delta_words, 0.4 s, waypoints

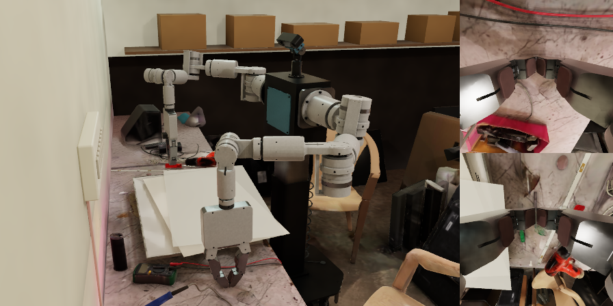R -295 803 2037, 0 100 1, -28 -1 96, 13. L -6 872 1151, 0 100 0, 97 -1 25, 15. Base. Camera 876, 0 34 94, 100 0 0

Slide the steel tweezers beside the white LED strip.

R down 14 near 2 tipaway 0 open 16 L right 0 tipaway 0 open 1 B500500500
